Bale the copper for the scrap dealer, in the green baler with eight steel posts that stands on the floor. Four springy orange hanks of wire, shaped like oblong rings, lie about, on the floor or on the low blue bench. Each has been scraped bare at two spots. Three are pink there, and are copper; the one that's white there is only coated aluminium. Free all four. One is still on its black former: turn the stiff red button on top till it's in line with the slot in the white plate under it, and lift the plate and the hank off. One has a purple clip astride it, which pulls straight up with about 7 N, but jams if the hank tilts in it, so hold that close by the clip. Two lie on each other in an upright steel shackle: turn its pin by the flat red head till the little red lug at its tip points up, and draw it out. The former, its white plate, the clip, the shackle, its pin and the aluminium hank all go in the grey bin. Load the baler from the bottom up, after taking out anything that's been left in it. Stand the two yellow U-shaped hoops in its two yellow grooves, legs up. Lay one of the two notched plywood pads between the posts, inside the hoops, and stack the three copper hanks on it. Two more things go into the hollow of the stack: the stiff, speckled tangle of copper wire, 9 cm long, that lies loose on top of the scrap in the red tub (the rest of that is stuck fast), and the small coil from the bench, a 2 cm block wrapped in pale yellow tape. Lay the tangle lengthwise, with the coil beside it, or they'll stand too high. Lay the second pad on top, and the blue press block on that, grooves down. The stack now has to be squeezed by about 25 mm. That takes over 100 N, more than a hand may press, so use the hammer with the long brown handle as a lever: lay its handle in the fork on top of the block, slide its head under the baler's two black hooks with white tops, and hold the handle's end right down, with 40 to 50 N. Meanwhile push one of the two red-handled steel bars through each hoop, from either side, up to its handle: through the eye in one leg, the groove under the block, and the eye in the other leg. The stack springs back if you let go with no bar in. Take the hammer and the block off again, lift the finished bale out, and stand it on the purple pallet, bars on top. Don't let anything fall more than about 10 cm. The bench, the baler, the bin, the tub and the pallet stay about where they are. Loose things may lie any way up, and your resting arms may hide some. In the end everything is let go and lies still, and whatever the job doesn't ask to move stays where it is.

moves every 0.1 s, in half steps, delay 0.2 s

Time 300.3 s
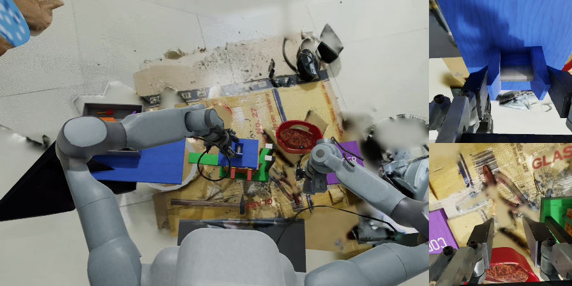C570 R591821325499600498400499509031e639703263 L529798346548587496510499600050e419690317

L546512362
L546522362498500498490
L548526363e543526519
L549542371496500498490e563528525
Re497486510 L545558386
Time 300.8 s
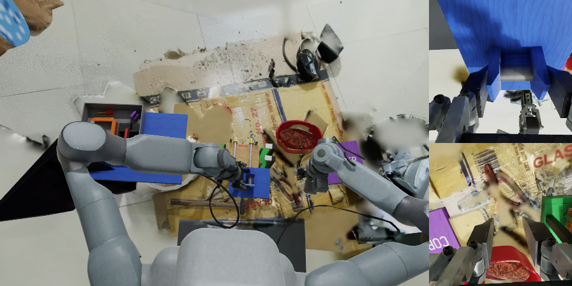C570 R591821325499600498400499509031e639700264 L538799318548587498507498600050e418694317

Re495484513 L544590432
L547610472
L540622527e569566502
L536624546e562564497
L535624554
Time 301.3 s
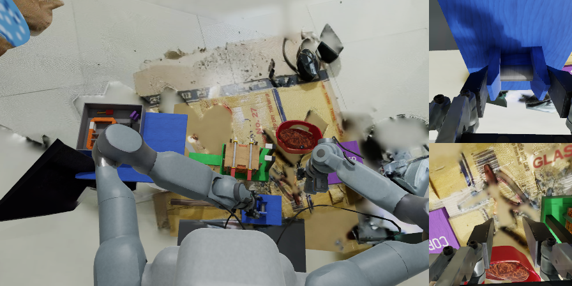C570 R591821325499600498400499509031e639698266 L552819297550587496508500600050e437710321

Re495486511 L534624552
Re495484513 L534620552
L530618553e544590463
L521592544e526582461
L516566530500494500490
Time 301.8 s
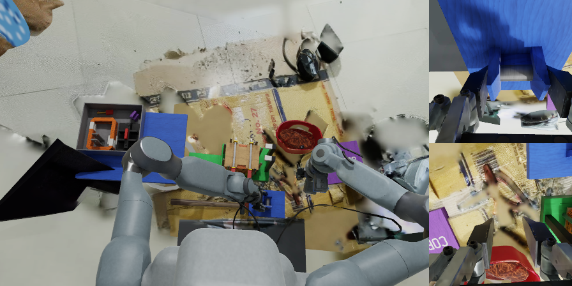C570 R591821325499600499400499509031e638696267 L562850307549587495509500600050e452726318

L514528516
Re497492506 L507508505
Re497492506
hold
L504498500
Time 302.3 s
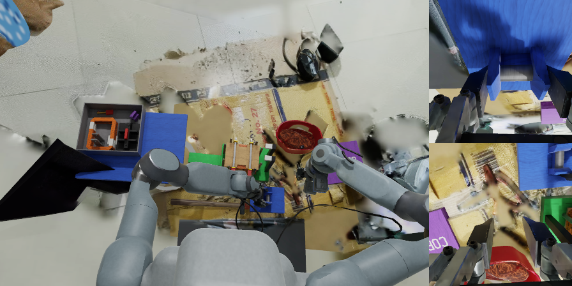C570 R591821325499600498400499509031e638695267 L564861313549587497507500600050e457737312

L504498500
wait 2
L504518500
L506540499500500502490
L500542498
L498532500e499536476
L497522504e489536475
